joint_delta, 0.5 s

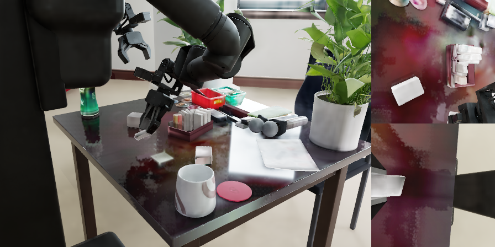R joints -54 -19 96 -88 10 -25 83, 167 7 64, -55 -5 -83, -10 100 0, 30. L joints 42 76 30 -143 26 50 -50, 288 272 213, 11 -41 -90, -96 -28 1, 106. Camera -310 -865 475, 54 75 -37, 81 -59 0

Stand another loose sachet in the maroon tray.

R442388505128810717520493 L500500500500500500500501
